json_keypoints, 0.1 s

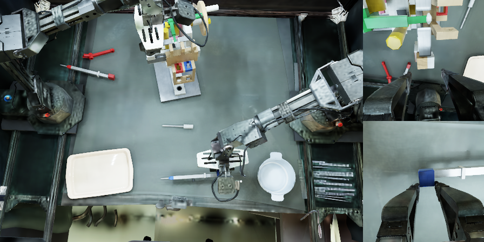R -201 -119 46, -25 -6 -97, -8 100 -4, 21. L 104 106 289, -1 4 -100, -97 -23 0, 43. Camera -303 -5 972, 27 2 -96, 4 -100 -1
{"right": {"points": [-170.4, -112.3, 162.0, -199.1, -139.5, 46.9, -202.5, -98.3, 45.4]}, "left": {"points": [105.6, 101.2, 409.1, 73.4, 98.2, 289.3, 134.6, 112.8, 289.0]}}

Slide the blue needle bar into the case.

{"right": {"points": [-168.7, -110.2, 171.7, -202.3, -123.6, 56.9, -202.9, -103.6, 56.5]}, "left": {"points": [105.6, 101.3, 409.1, 73.4, 98.3, 289.3, 134.6, 112.9, 289.0]}}
